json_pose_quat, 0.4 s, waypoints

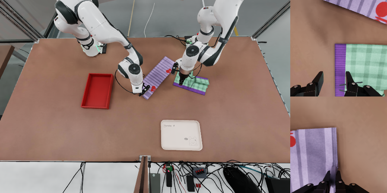R 458 -45 33, 1 0 -100, 76 -65 0, 12. L 396 308 92, 3 10 -99, -94 35 0, 46. Camera 825 23 939, -33 -1 -94, 0 100 -2
{"right": {"position": [0.458, -0.045, 0.033], "rotation": [0.000, -0.909, -0.416, -0.004], "gripper": 0.012}, "left": {"position": [0.396, 0.308, 0.092], "rotation": [0.041, -0.571, 0.820, 0.030], "gripper": 0.046}}

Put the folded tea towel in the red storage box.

{"right": {"position": [0.423, -0.024, 0.217], "rotation": [0.000, -0.892, -0.451, -0.027], "gripper": 0.000}, "left": {"rotation": [0.040, -0.571, 0.820, 0.030]}}
